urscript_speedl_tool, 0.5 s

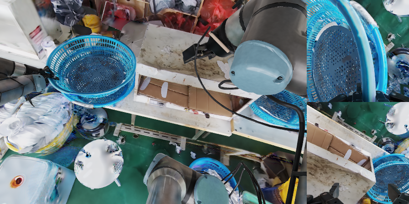R 186 329 398, -15 87 46, -94 2 -35, 88. L -480 778 622, 52 76 40, -60 65 -46, 17. Camera 1703, 11 83 55, 99 -13 0

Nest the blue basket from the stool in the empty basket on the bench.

speedl(in_tool([0.000, 0.000, 0.000, 0.00, 0.00, 0.00]), a=5) # right
rq_move(0) # right
speedl(in_tool([0.003, 0.016, 0.024, 0.00, 0.00, 0.00]), a=5) # left
rq_move(254) # left
